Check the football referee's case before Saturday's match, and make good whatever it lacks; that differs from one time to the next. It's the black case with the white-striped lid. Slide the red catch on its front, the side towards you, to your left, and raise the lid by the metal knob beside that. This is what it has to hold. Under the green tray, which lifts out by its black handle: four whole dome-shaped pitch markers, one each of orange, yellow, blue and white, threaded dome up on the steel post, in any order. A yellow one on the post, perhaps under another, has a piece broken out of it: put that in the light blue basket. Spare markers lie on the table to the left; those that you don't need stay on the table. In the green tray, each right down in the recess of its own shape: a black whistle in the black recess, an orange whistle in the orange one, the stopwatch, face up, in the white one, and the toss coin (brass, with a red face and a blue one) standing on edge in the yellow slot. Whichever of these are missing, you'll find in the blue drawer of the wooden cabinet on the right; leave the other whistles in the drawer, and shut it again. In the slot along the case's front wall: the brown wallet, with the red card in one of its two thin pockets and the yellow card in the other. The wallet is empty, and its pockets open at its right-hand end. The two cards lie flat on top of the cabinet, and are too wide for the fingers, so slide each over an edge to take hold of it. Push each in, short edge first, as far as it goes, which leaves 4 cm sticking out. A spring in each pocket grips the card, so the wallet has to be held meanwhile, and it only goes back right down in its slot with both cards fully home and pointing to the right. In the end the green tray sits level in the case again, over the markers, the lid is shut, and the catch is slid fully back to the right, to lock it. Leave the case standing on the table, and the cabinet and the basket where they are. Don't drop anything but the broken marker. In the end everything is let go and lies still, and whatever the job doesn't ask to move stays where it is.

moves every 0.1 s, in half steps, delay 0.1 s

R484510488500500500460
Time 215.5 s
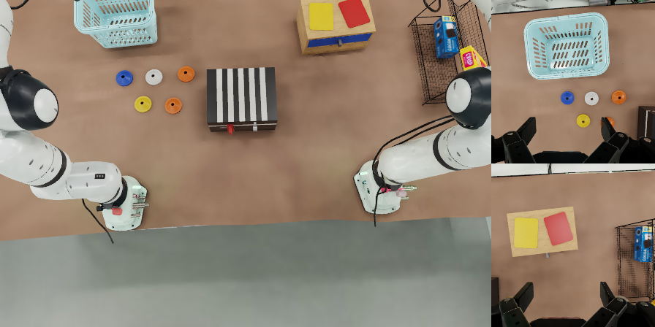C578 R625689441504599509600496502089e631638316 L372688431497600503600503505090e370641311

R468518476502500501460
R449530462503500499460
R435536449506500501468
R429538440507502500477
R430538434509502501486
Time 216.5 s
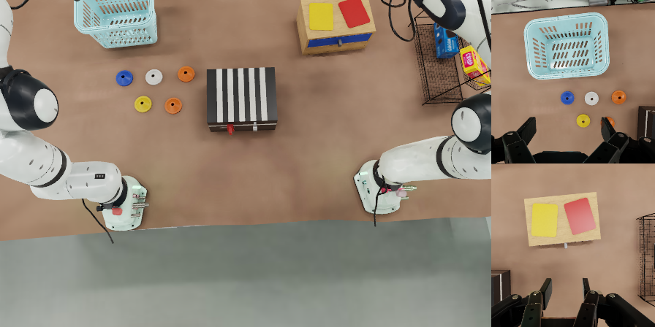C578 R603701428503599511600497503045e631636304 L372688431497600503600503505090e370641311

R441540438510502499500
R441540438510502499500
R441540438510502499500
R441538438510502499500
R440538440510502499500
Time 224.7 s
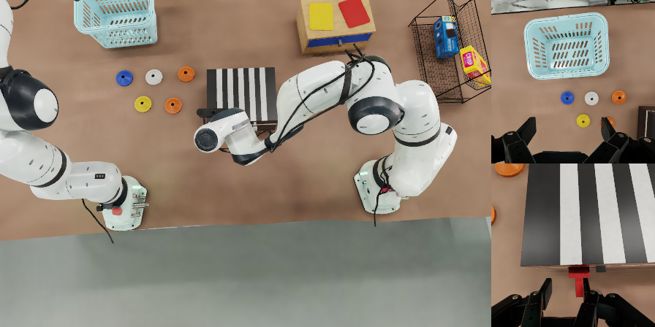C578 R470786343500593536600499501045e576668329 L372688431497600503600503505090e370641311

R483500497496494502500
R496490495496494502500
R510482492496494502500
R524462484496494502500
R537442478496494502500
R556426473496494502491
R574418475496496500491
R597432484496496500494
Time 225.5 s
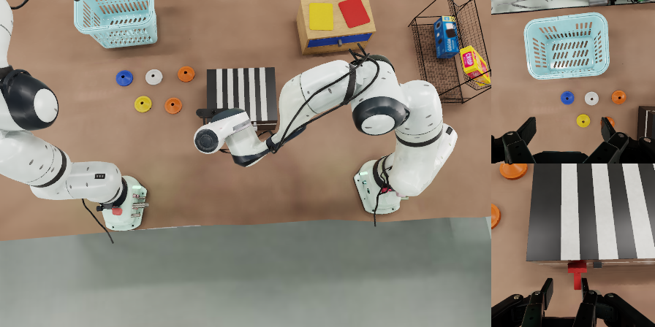C578 R471781340499593536600500502039e578665328 L372688431497600503600503505090e370641311

R612448493
R620464499
R626474502
R626476502
R626476502
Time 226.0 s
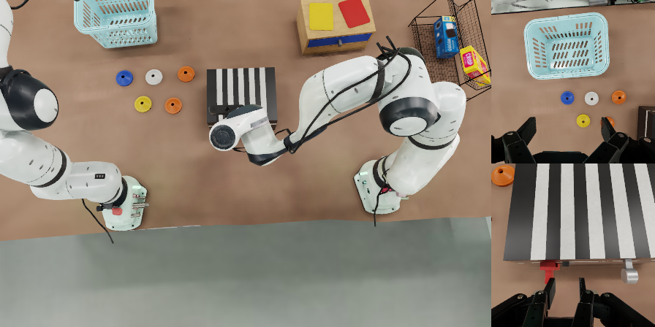C578 R485774340500594535600500502036e590654324 L372688431497600503600503505090e370641311

R623478505
R618482506
R600486505
R580502507
R561514507
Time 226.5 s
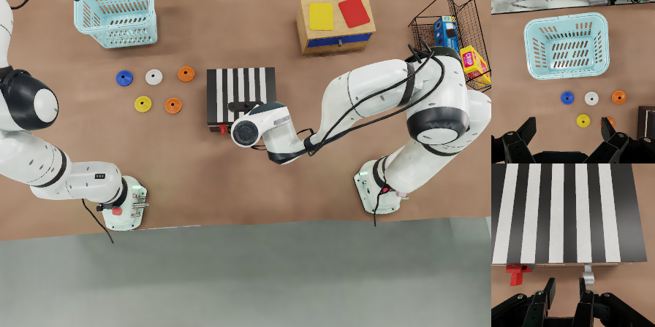C578 R500772342500594534600499503036e600646318 L372688431497600503600503505090e370641311

R547524508
R537524509
R528522512
R522520511
R517522510
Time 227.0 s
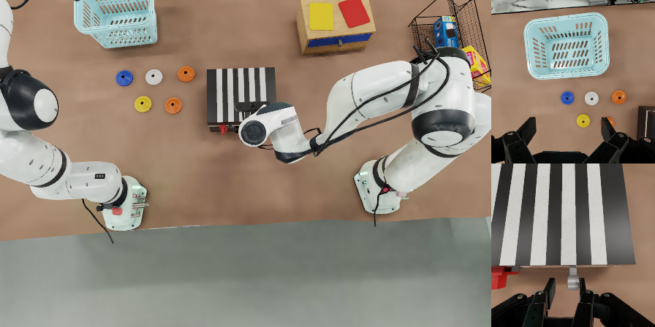C578 R505775343500594534600499503036e602644317 L372688431497600503600503505090e370641311

R515526507
R513528506
R512524503
R512518500
R510512499
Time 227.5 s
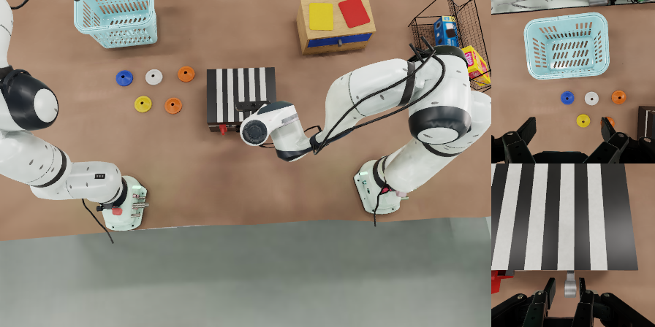C578 R506778345500594535600498504036e601645318 L372688431497600503600503505090e370641311

R510508499
R510506499
R510504499
R507500500
R504496500
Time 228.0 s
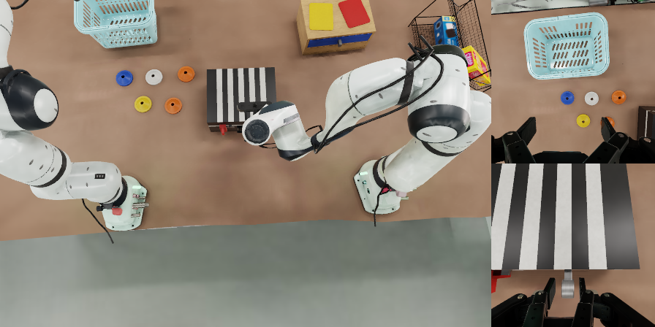C578 R506780344499594533600500503036e601645319 L372688431497600503600503505090e370641311

R502494501
R502492501
R502492501
R503494499
hold
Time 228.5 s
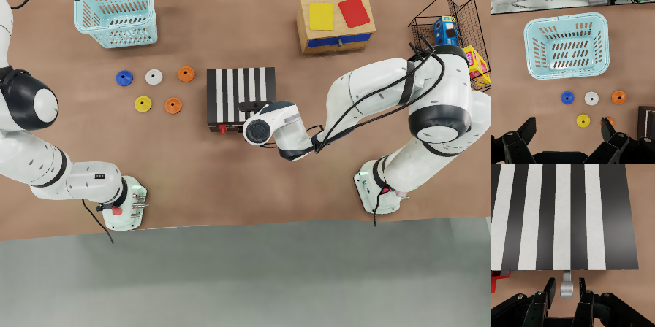C578 R507779345499594534600500503036e602645319 L372688431497600503600503505090e370641311

hold
hold
hold
hold
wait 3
R501502498500500500465
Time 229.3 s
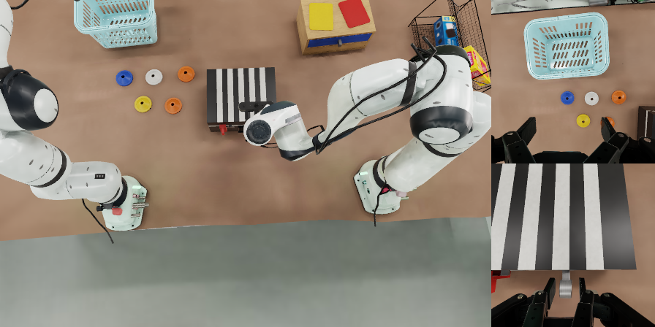C578 R507779345499594534600500504036e602645318 L372688431497600503600503505090e370641311

R501502498500500500465
R500502500500500500468
R500502500500500500477
R502502501501500498483
R502502501501500498483
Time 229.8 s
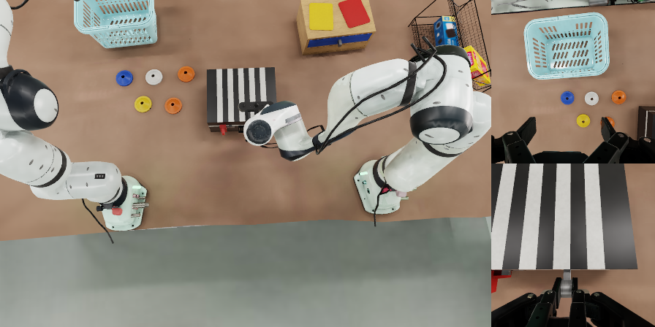C578 R507779344498594534600500504018e603644318 L372688431497600503600503505090e370641311

R502502501501500498483
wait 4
R502480504
R502460508
R501430517 L508510491500504500500
R502402524 L516522482500508500500
R501390529 L521528478500512500500
R499380539 L529536464500516500500
R500378547 L536542452501520498500
R500396542 L533536454501518498500
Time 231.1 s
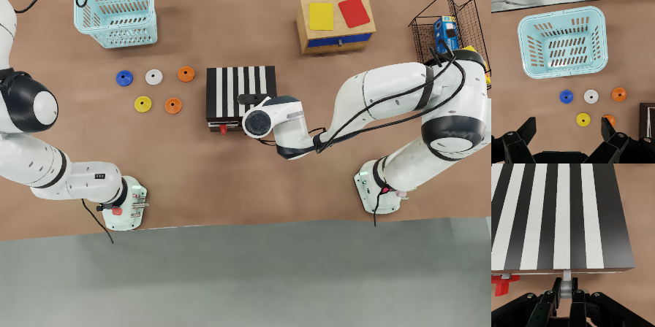C578 R507768347499594533600500502018e607642313 L375693429496600502600504501090e371640309

R499398548 L538542446501522498500
R498398553 L541548441502524497500
R499394563 L547556435502528497500
R498390572 L550560430502528497500
R497390578 L551562428502528497500
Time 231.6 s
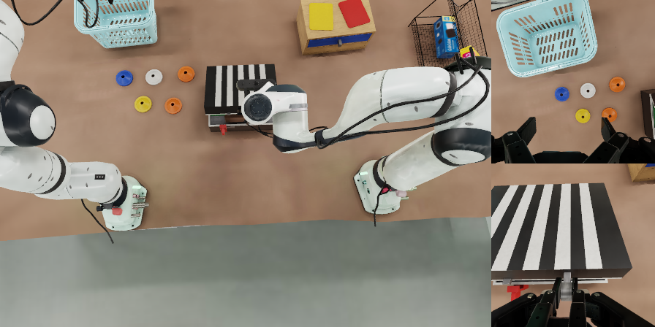C578 R507754354500594534600500502018e612639307 L381702421497600501599503488090e372638301

R497394585 L550562425502528497500
R497400590 L549562427502528497500
R498406592 L549562427502528497500
R495412596 L548562429502528497500
R496418598 L548562429502528497500
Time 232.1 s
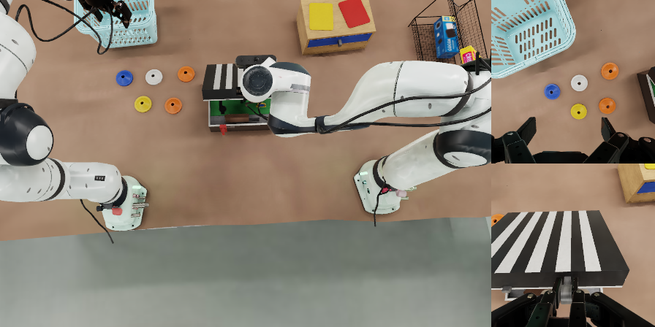C578 R506739366500594535600500502018e614639306 L390715411497600500596503472090e373636292

R497426601 L548560429502530497500
R497434601 L549560431502530497500
R496442603 L549560431502528497500
R495446607 L549558431503528495500
R496452610 L549558431503528495500
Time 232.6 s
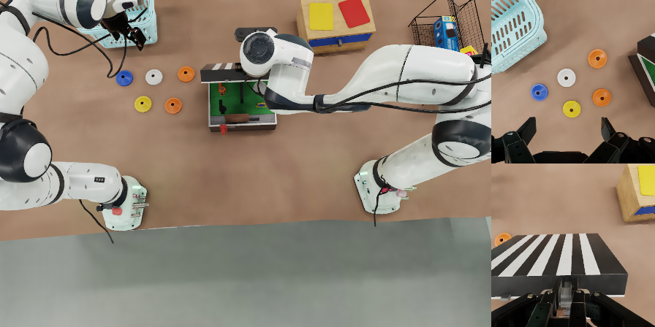C578 R506729381499593536600500502017e613639310 L399727400498600500590502456090e374635285

R496458615 L548558433503528495500
R495464619 L548558433502528497500
R496470622 L548558433502528497500
R497478624 L548558433502528497500
R496484626 L548558433502528497500
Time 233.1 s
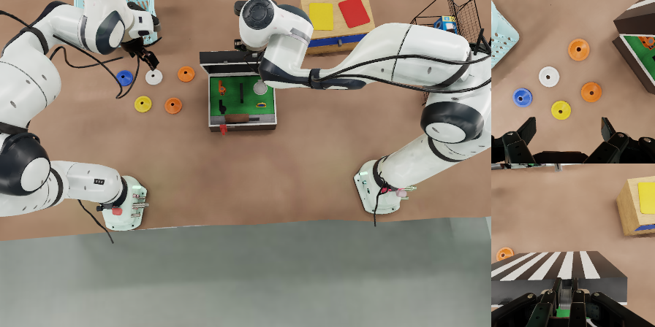C578 R505724398499594534600501502017e611642318 L408739390498600499581501442090e375635281

R496492626 L547556435502528497500
R496500626 L547556435503528495500
R496508622 L542548443503526495500
R496512615 L535538451503522495500
R497514594 L525524463502516497500
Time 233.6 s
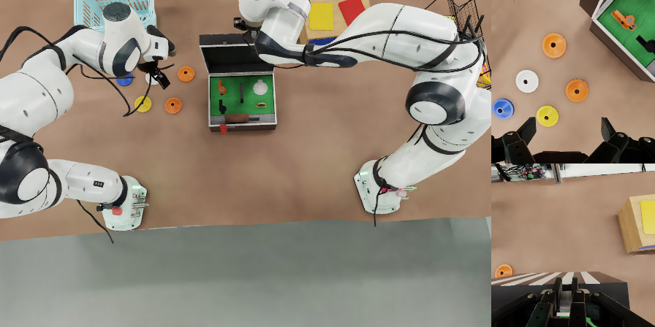C578 R504723416498594535600501501017e607646328 L416751379499600499571500430090e375635279

R498516581 L515510476502510497500
R498516569 L509498485502506497500
R499516560 L506494490502504497500
R498514553 L507492493502504497500
R498512541 L507492493
